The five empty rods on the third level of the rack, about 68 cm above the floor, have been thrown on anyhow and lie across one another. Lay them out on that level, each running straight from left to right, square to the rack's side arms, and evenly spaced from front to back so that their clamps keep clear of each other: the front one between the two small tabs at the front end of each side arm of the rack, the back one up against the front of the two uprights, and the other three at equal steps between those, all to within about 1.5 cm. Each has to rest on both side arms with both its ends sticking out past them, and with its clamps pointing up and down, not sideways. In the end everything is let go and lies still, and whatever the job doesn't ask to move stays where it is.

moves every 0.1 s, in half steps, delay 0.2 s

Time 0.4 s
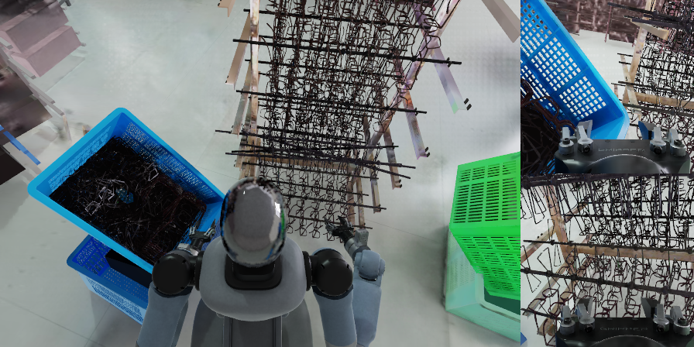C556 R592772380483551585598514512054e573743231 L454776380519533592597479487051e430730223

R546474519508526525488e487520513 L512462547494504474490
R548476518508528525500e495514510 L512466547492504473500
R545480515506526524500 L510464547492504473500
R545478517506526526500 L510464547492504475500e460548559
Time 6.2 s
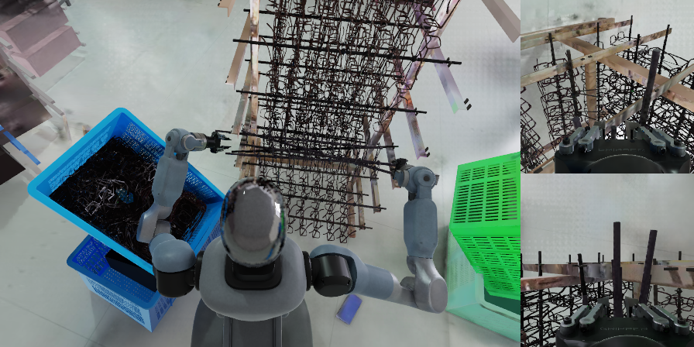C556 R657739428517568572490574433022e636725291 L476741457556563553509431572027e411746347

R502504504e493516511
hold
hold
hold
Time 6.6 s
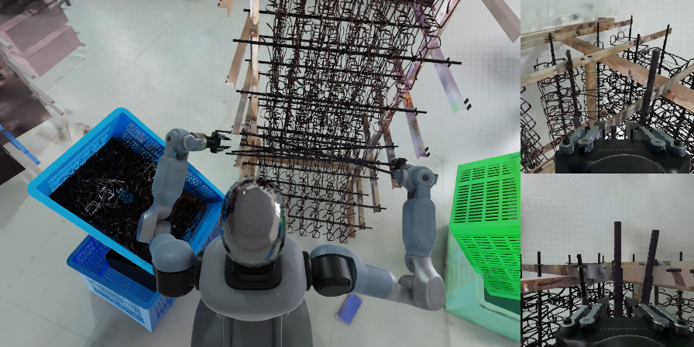C556 R657739429517567572491574433022e636727292 L476741457556563553509431572027e411746347

hold
R502500500500500500478
R500500500500500500478
R500500500500500500486
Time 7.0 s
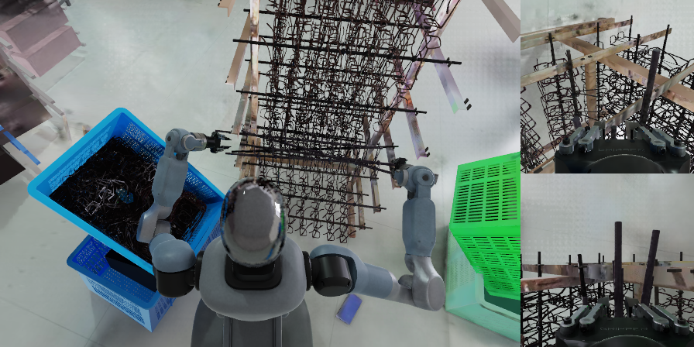C556 R657740429517568572491574433014e636727292 L476741457556563553509431572027e411746347

R500498500500500500488
R500498500500500500488
R500498500500500500488
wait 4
R492496503 L502504502500502500493
R486492503500500498490 L506508504500504500493
R472492506 L509514509500502500495
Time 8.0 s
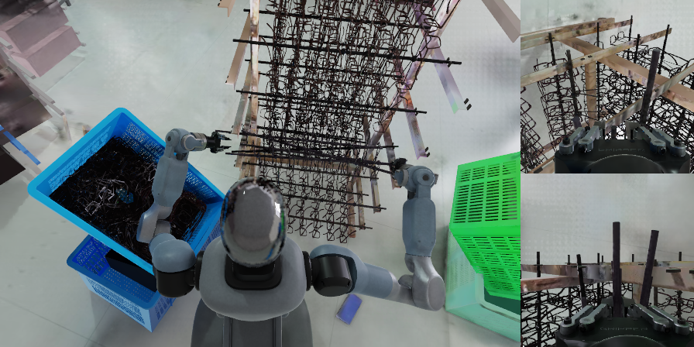C556 R657740429517568571490573433013e636726293 L476741457556563553509431572026e411746347

R464496507 L511514511e494496500
R468498506 L509512511e490494499
R476496506e496508506 L505514512
R480496505e496510506 L505514512
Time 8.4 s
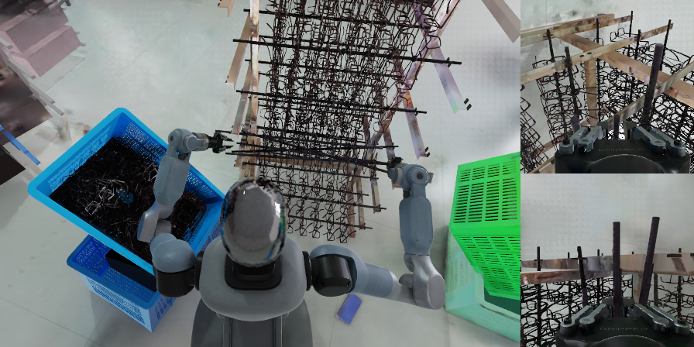C556 R652739430518568571491573432013e636726293 L479744458557563552510431572021e411746348

R480498505 L507514510
R484498503 L505510508
R492498501 L503508508
L505508510
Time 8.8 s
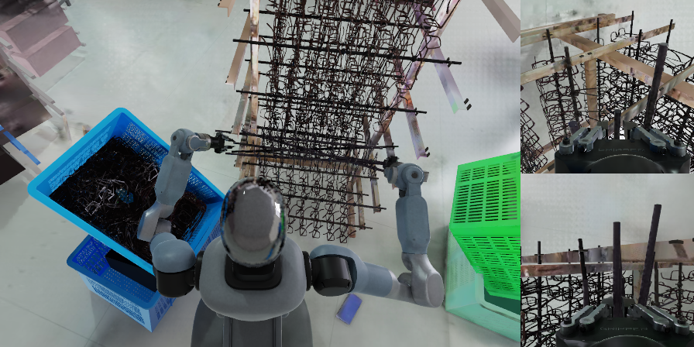C556 R649739430518568571491573432013e636726294 L480746459557563552510431572021e412746348

L507510510
L505510510
L500506506
L498502504
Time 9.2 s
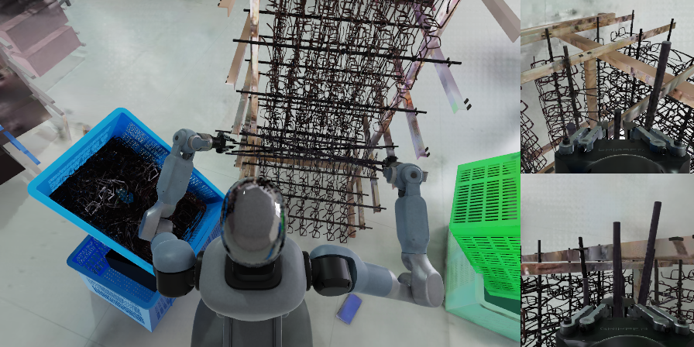C556 R648739430518568571491573432013e636726294 L482747461557563552510431572021e413746349

hold
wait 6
L500500500500500500479
L500500500500500500479
L500502500500500500484
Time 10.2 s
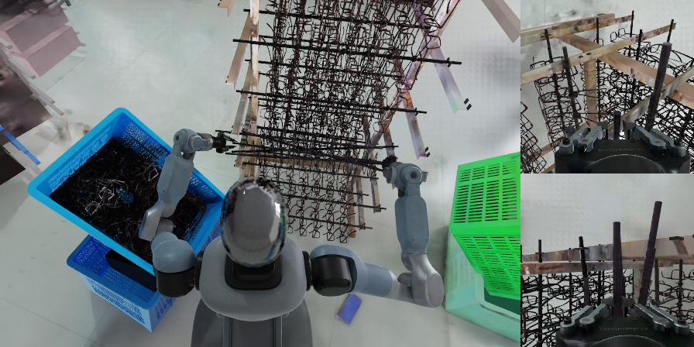C556 R648739430518568571491573433013e636727294 L481747461557563553510431572016e413746349

L500500500500500500484
L500500500500500500484
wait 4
R498484500504500500490 L496480496504500500490
R496468498508500499490 L493458492508500499490
R494446498516498499490 L489430489516498499490
R494436498520498498490 L489414487520498498490
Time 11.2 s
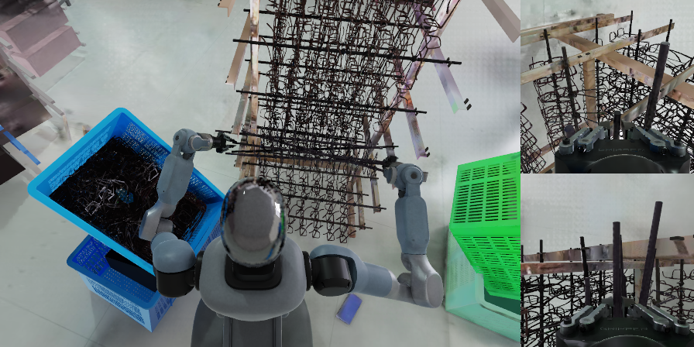C556 R648736430518566573491575434013e635728294 L481744461557562554510430570017e412746348

R496440506528496498490 L491408487528496500490
R499446516534494499490 L493410486534494499490
R502464524534494501490 L495424486536494501490
R504470532534494501490 L497432492536494501490
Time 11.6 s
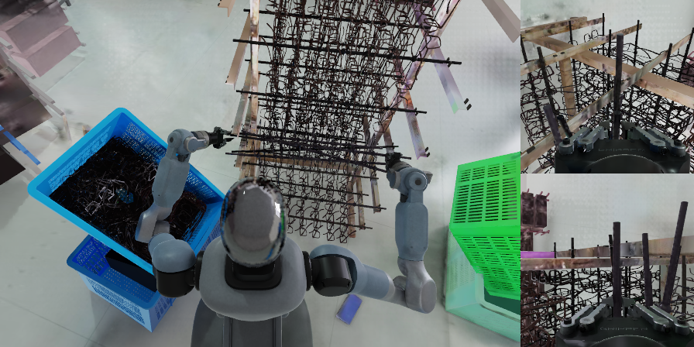C556 R647724432516551585494586450013e631735292 L479728459555551566508418557017e410746346

R510486549524496500490 L503456514528496500490
R513496565516496501490e491516539 L509478533520496498490
R512500557512498499490e495510538 L509492533512498499490
R512506557508498499490 L509502539506498500490
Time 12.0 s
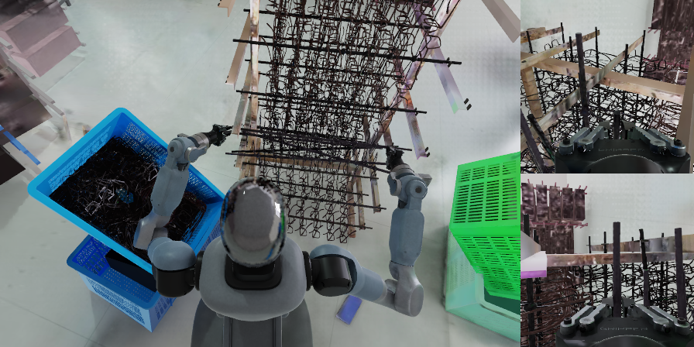C556 R648720441512534593495594467013e627741293 L480718462552536577506408539017e409749342

R513506567506498500490 L510506549506498500490
R513502561 L510506547
R512518557502498500490 L509516541502498500490
R515530561500496500490 L511522539500496500490e529506516
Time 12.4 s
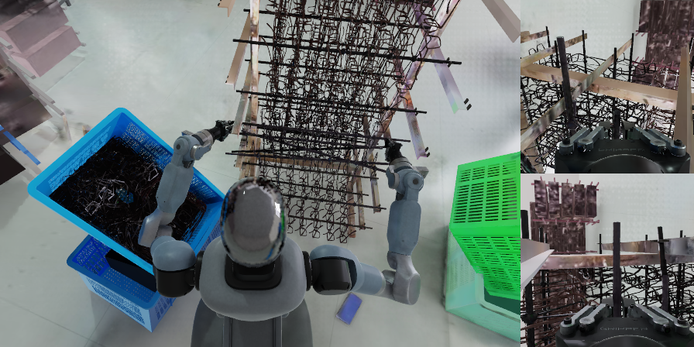C556 R650721453511529595496596471013e627741301 L481719471552533579505407536017e413750345

R514532547 L510524529e527506512
R510542527492498503490 L507530514492498503490
R507560516488498505490 L504538504488498505490
R507560510488498505490 L506540500488498503490
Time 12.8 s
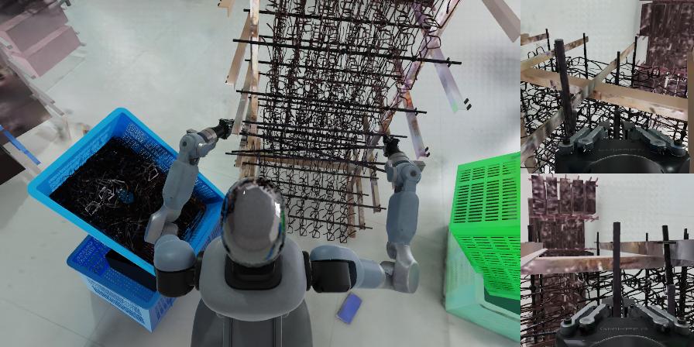C556 R653728462509531595496595469013e628739308 L483725476550535580505407537016e417750347

R508540523490500503490 L508532525490500501490
R511526539492502501490 L510526553492502501490
R509516539494504500490e492496549 L508518558494502500490
R509512539494504498490e490498551 L509516560494502500490
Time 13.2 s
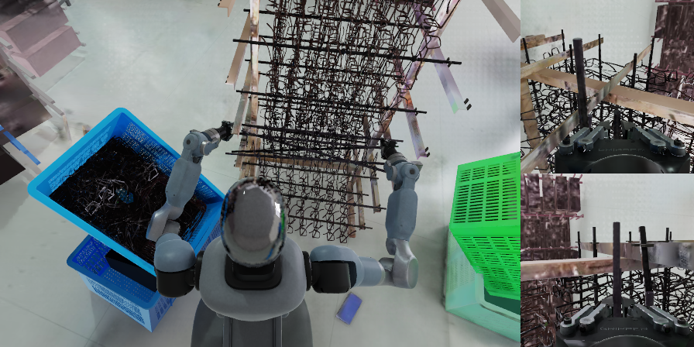C556 R654738466508538592494592462013e627739313 L485732481549541577507411544016e420748351

R507510546494504500490 L509516566494502498490
R509504541 L509512562
R507506542496504500490 L509512562496504498490
R507508542494504498490 L509514564496504498490
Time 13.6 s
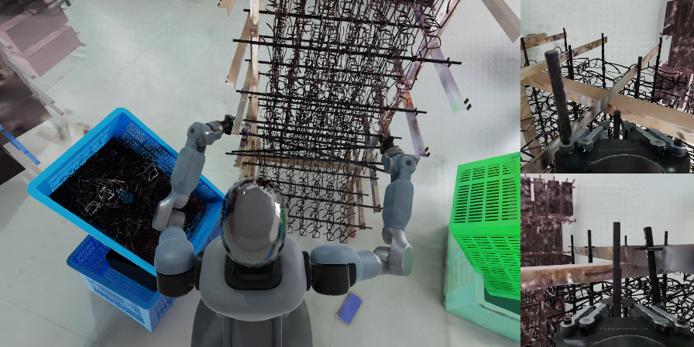C556 R656740474510542590493591459013e625737322 L487736492551544574507412547016e425742359

R505506540 L507512560494502498490
R504502522 L505506534
R499508516494500500490 L498512522494500500490
R495512518490500499490 L496520520490500501490
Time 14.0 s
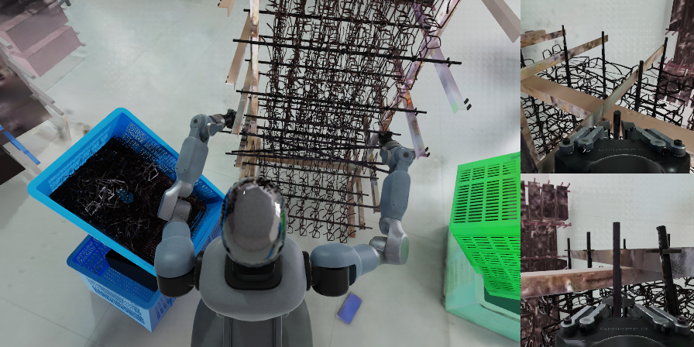C556 R658742480513544589493590456013e624735330 L489739502553546571508414550016e430736366

R495510518490500499490 L496520520490500499490
R497508514492500501490 L497514516492500499490e497470516
R499506510494500500490 L497510512494500498490e493474513
R495506508494500500490 L495508510496500500490
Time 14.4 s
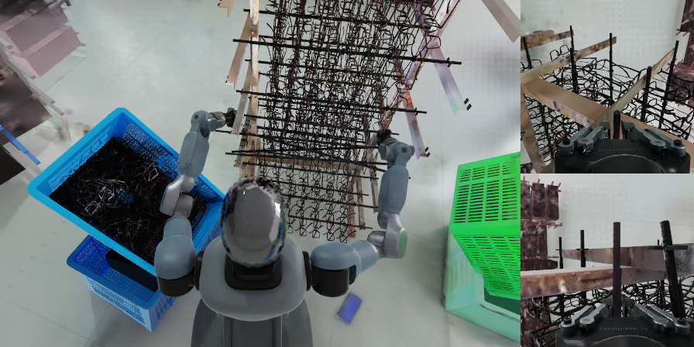C556 R657744483513550586493587450013e623734334 L489744506553551568508417556016e431732369

R493506509494500500490 L493508509496500500490
R493504509496500500490 L493510511496498500490
R500500500 L500500500500500500490
R500500500 L500500500500500500490
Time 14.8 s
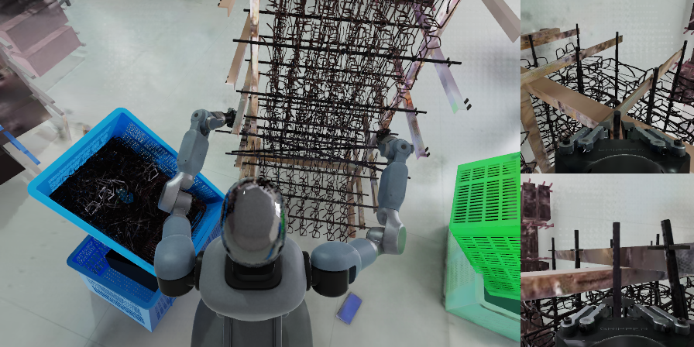C556 R657746484513554583492584447013e622732337 L488746506553553566509419558016e431730370

L502488498
L502486498
L502488500
L500492500
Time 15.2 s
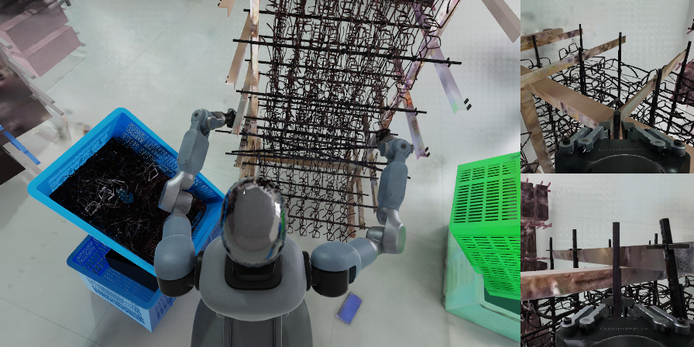C556 R657746484513554583492584447013e622732337 L489745506553554566509419558016e431729371

L500492500
R492498503 L494492504500500498490
R488498505498498498490 L490490505498498498490
R486498505 L486492507
R490496505496498500490 L490492507498498498490
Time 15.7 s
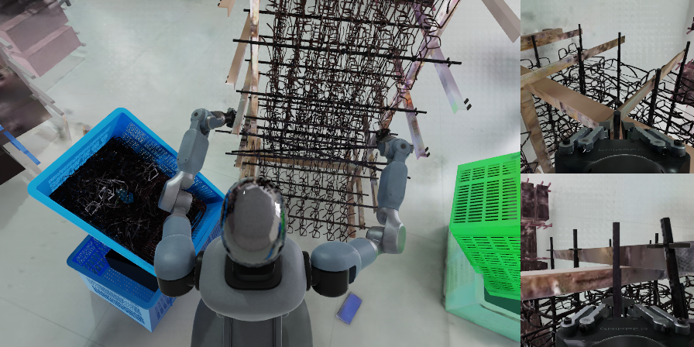C556 R656746484513554583493584447013e622732338 L488745506553554566509420559016e431729371

R494500504 L494496506
R496500506 L497498510
R498502504 L499500510e490488503
R498502504 L499502508e488490501
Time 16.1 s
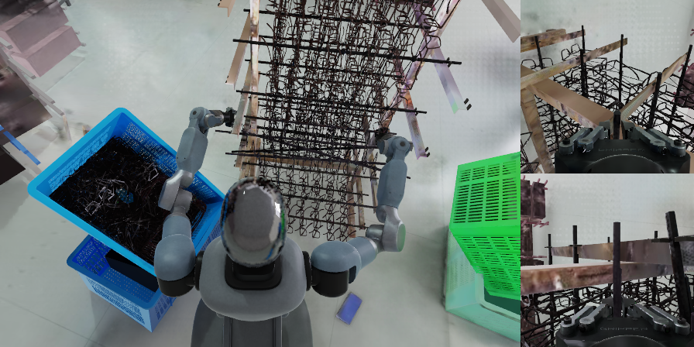C556 R656746485512555582493583445013e622731339 L487745506553555564509421560016e431728371

R496500504 L497500508
R500500500 L500500500500500500490
L500500500
L500488504
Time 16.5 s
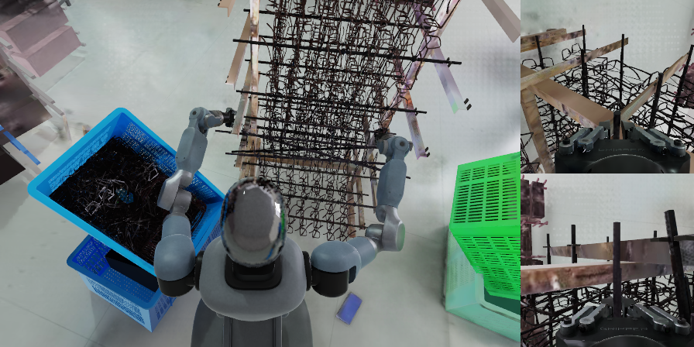C556 R656747485512556582493583445013e621731339 L487746506553555564508421560016e430727372

L500488502
L500490502
L500496502
L500496500
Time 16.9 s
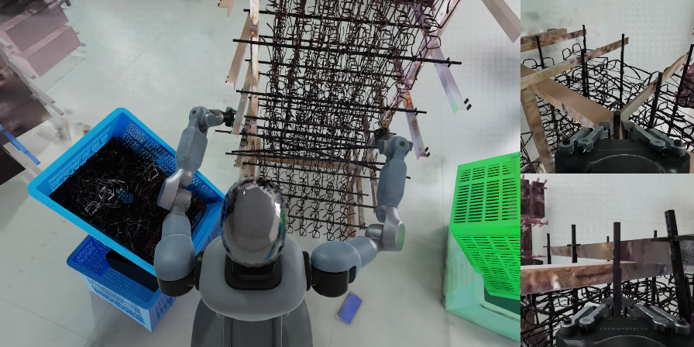C556 R655747485512555582493583445013e621731339 L487745506553555564509421561016e430727372

R500500500500500500514 L500496500502498500514
R500500500500500500511 L498498502502498500507
R499490486506500500510 L487486489500500500505
R500482468510500499500 L476476476
R499478454514502497500 L461464463
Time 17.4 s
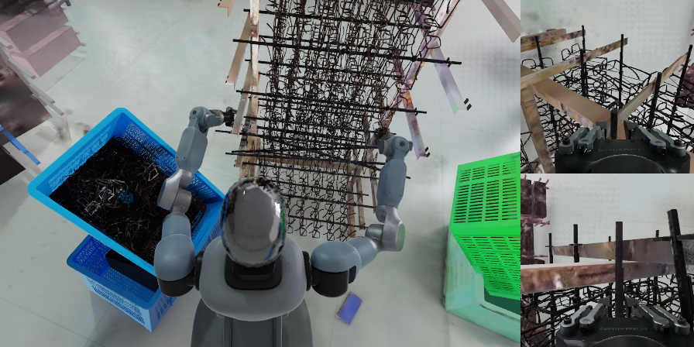C556 R655745485512553584493585447022e622732336 L487745505553556564509421561023e429728371

R492476448516502495500 L458464453500496502500
R489488459510500495500 L467478460
R483494461508502495500 L471478458500496502500
R479494459510504497500 L462482449498494504500
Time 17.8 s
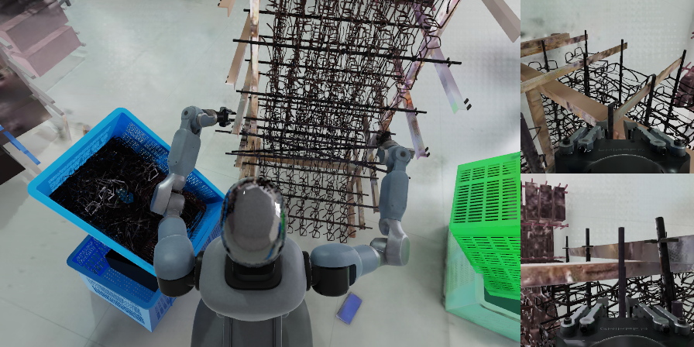C556 R654740476514545588495590456023e625737325 L479737498552555565508421561023e422730367

R477500462510502497500 L462484453498494504500
R479498461506504496500e493526458 L466482450500496504500
R479498455502504496500e491524461 L462486445498494504500
R477496462 L462486451498494504500e472516472
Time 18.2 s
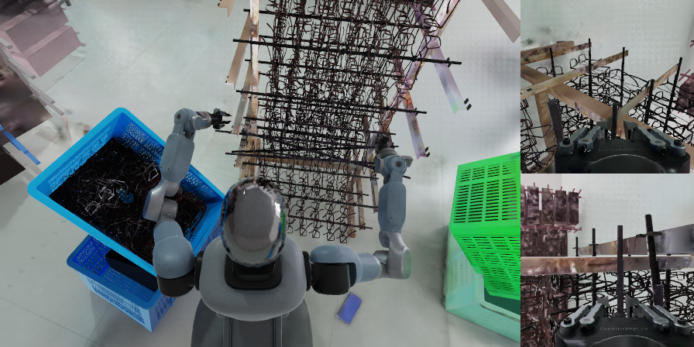C556 R651738469518538591496592462023e625741316 L473734489548557566508422562023e416733362

R485494459488504499500 L466488450500496504500
R489496455476508500500 L462494447500494504500
R492486471482504497500 L467500460498494504500
R488488477484502499500 L477500464
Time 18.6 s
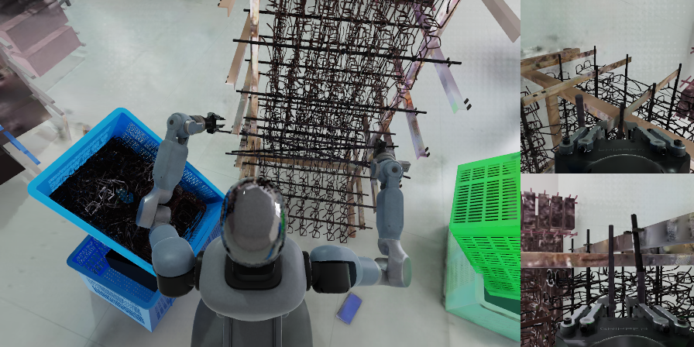C556 R648738460521545587495589455023e626741312 L464731479543559568507422563023e410736356

R492500473480504500500 L477500464498496502500
R494492476482504499500 L469502466498494504500
R495496486488502501500 L484502479e472494480
R497498488490502501500 L487504483e473492482
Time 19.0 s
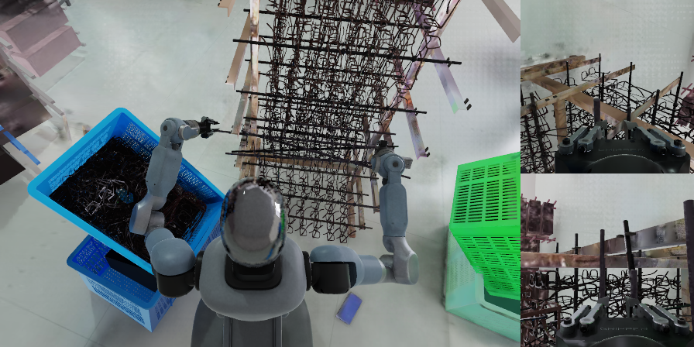C556 R646736455523555580494583445023e629736313 L460730472541560569507423563023e405737351

R497502486488502499500 L487504483
R497498486490502499500 L487502483500498502500
R497498490492502501500 L487502485
R497500490492502501500 L489502487
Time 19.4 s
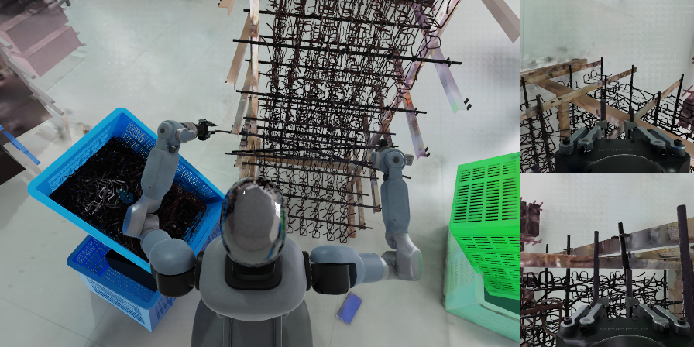C556 R646735453524560576494579440023e631732315 L458730469540560569508423563023e401736349

R499500490492502501500e516470499 L489504487
R499502490492502501500e520466495 L491504487498496500500
R503500490492502499500 L489504487
R500504494 L493504490e485494491
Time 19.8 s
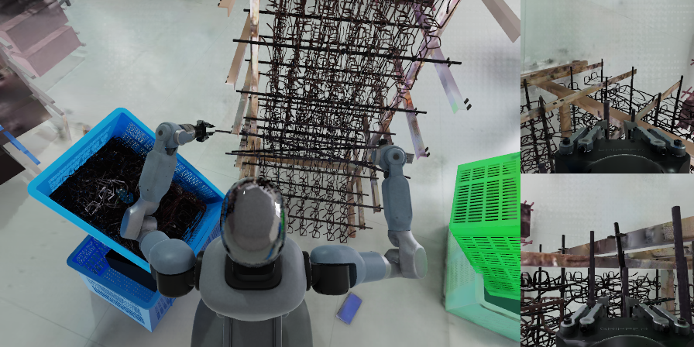C556 R645734451525563573493577436023e633729316 L456730467539560570507423563023e399736347

R502504498 L494506496e488492495
R502506498e506490494 L498504498
R502506498e506490494
R504506498
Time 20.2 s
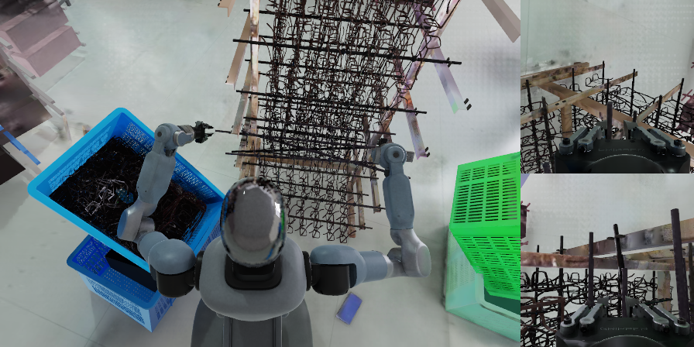C556 R645734450525565572493575435023e634726316 L455730466538561570507423563023e398736345

R502504498 L498504498
hold
hold
hold
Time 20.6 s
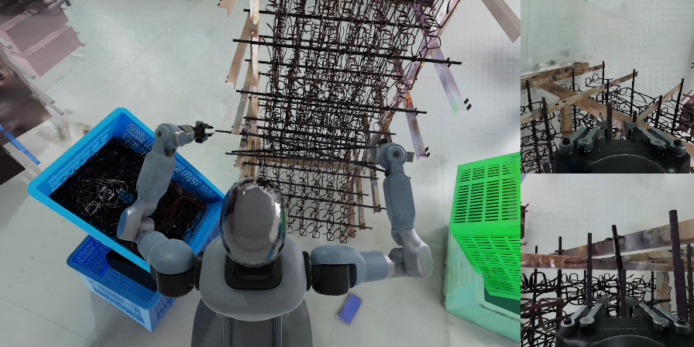C556 R645734450525565571492575434023e635726315 L455730466538561570507423564023e398736346

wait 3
R503516510 L507518516
R507530516502498502500 L514530525500502502500
R505528514 L514530521
R507524510 L511522519
R505518512 L510516521
R503520512e500500500 L511520517
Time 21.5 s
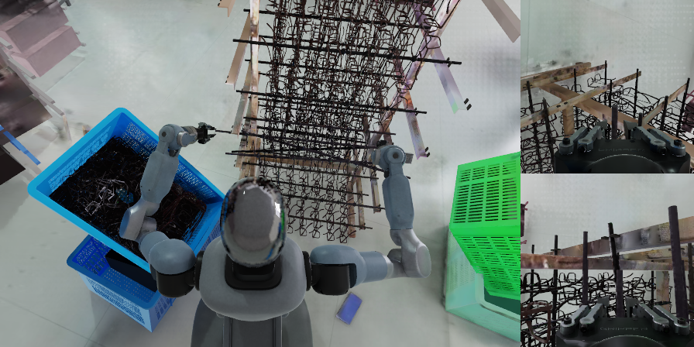C556 R647740453524565572492576435023e634727315 L457736470538561569508423564023e400737347

R503514512e502498500 L507516516
R505506508502500500500 L505510510
R505504508 L505508510
R503508508 L505506510
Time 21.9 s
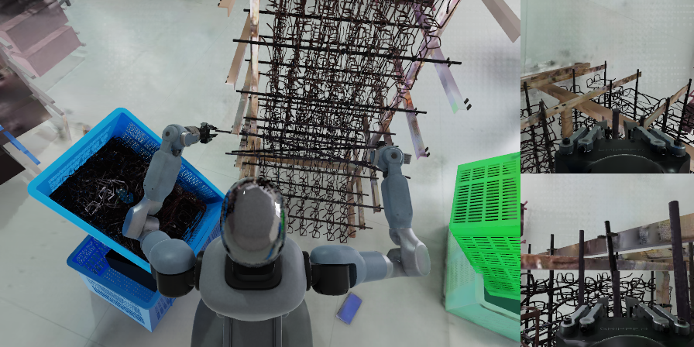C556 R647742455524564573492576435023e634727316 L459739473538561569508423564023e402738348

R503510508 L507506512
R501508510 L507506512
R503506512 L507506512
R501504508 L505506508
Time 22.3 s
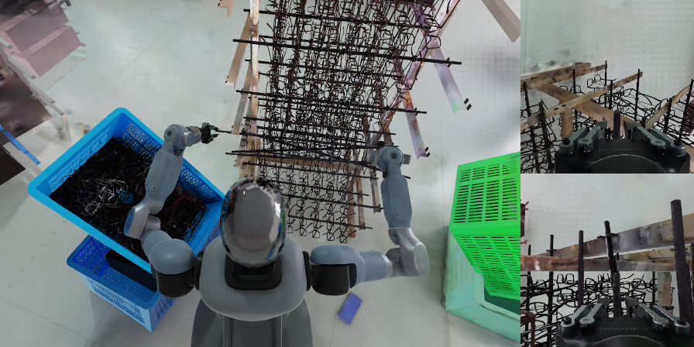C556 R648744456524564573492576435023e633728316 L460740474538561569508423564023e403738348

R500500504 L502502506
hold
hold
hold
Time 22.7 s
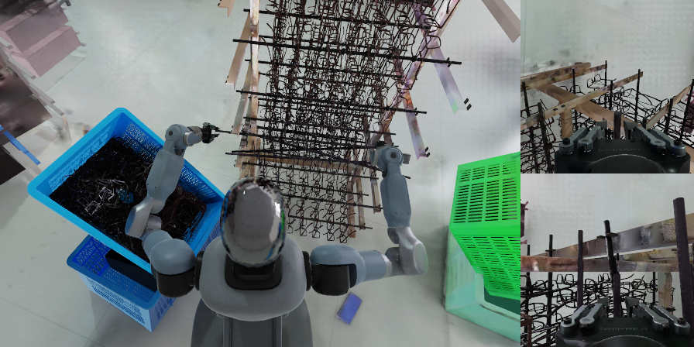C556 R648744457524564573492576435023e633728317 L460741475538561569508423564023e403738349

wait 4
R500500500500500500477 L500498500500500500477
R500500500500500500477 L500500500500500500477
R500500500500500500485 L500500500500500500486
R500498500500500500488 L500498500500502500488
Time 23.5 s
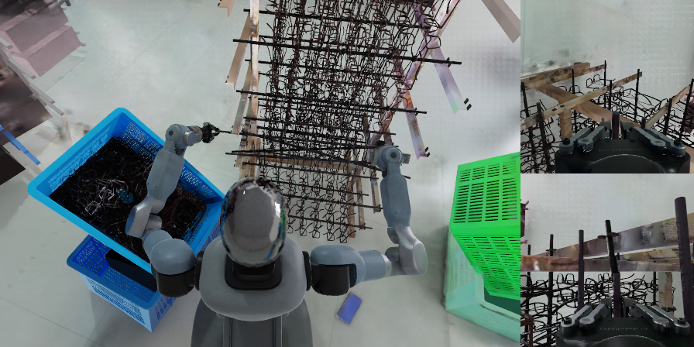C556 R648745457524564573492576435013e633728317 L460741475538561569508423564013e404738349

R500498500500500500488 L500498498500502500488
R500498500500500500488 L500500498500500500488
hold
hold
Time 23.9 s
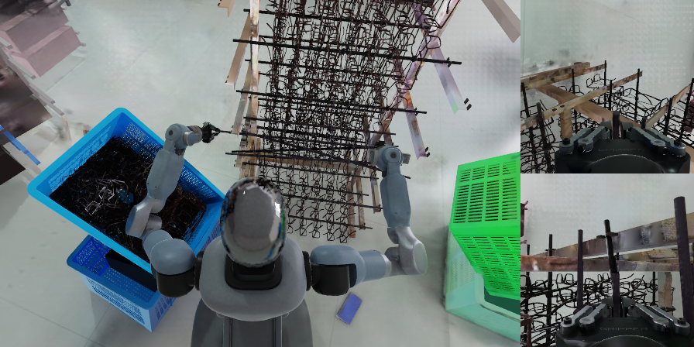C556 R648745457524564573492576435013e633729317 L460741475538561569508423563013e403738349

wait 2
R503486492512504499490 L505484508510504499490
R507472481524506498490 L511470515522506496490
R522476502526504496490 L524478526526504496490
R534486529524500496490 L535494535524500496490
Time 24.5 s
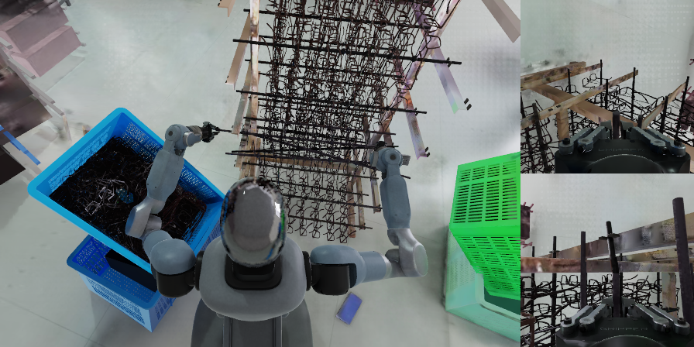C556 R649742456526558577491581442013e632730315 L461738477541556573509419557013e404739348

R544500547516500497490 L543508539518498497490e538528505
R546508553512498499490 L545516537512498497490e543526511
R536504545508498499490 L534512527508500497490
R533504542508500499490 L530512524508500497490
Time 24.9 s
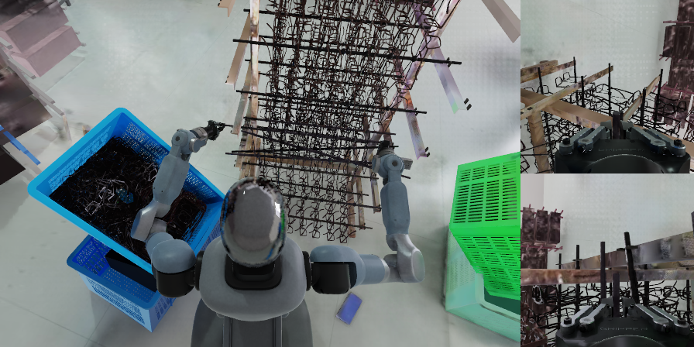C556 R656740464527546584494588453013e631733314 L468738484540544580506411546013e408744348

R529502542508498497490 L528512526508498497490
R531506536506498500490 L528514524506498500490
R522504526504500500490e486510525 L521508516
R514508521494500500490e488502533 L511514513494498500490
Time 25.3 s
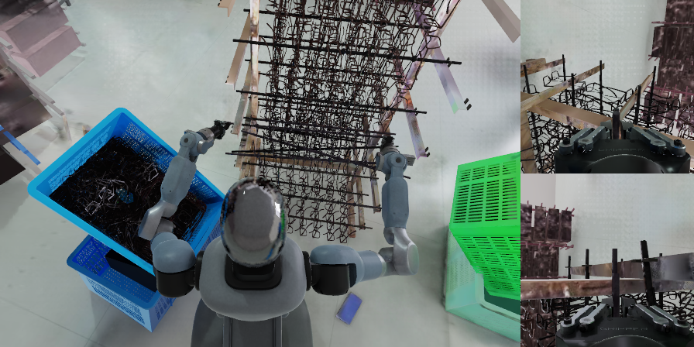C556 R661741472525542587496590457013e629734320 L473740489540540582505409541013e413746350

R507510519488500501490 L507518512488498499490
R507504517488500501490 L507514510488498499490
R505508514490500501490 L505512508490500501490
R503508508490500501490 L502510506490500501490
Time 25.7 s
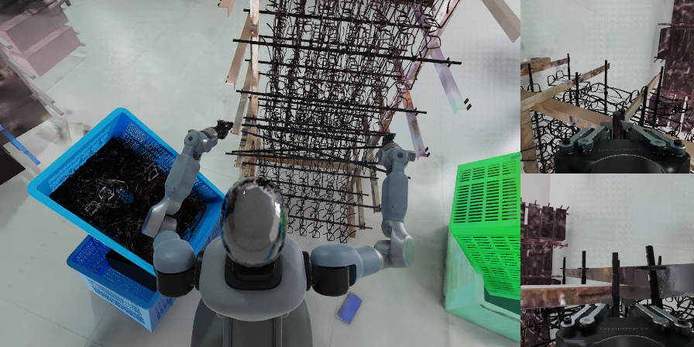C556 R663743476525548584496587451013e627733326 L475743491539545580504412547013e416745352

R500508506488500501490 L500510504488500501490
R500506506488500501490 L500510504486498499490
R500504506488500501490 L500510504488498499490
R500506504490500501490 L500508502490500501490
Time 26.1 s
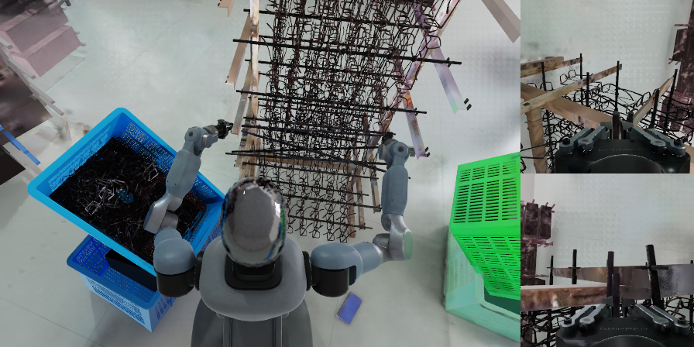C556 R663745477525555580496583444013e626731331 L475746491539552576504416555013e417743355

L500504502
hold
hold
hold
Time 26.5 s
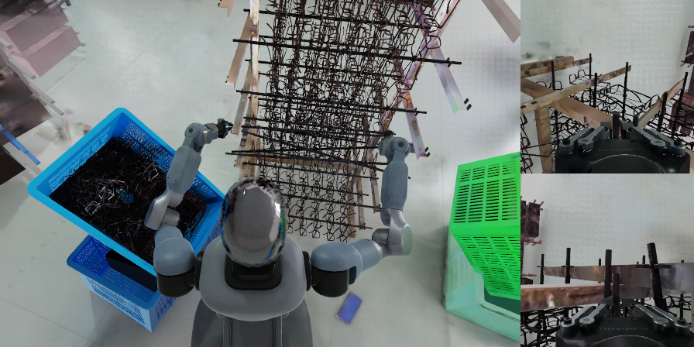C556 R663746478524559577495580440013e626729334 L475747491539555574504419558013e418741357

hold
R500498500502500500514 L500500502500500500514
R500498500502500500511 L500500500500500500511
R500500500500500500509 L500500500500500500509
R502504498
R502506498
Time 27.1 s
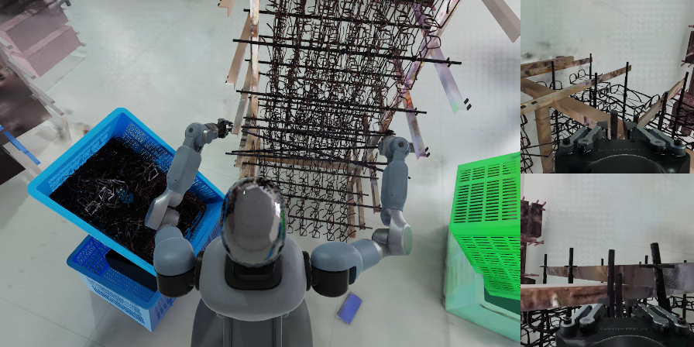C556 R663745478524558578496581441022e626729334 L475747492539555574505419558022e418741357

R500504498
R500504498
R497490488502500500500 L493488484
R493478481506500500500 L484476471
R487466455510498499500 L476472446502498500500
R477466436510496499500 L476476428502496502500
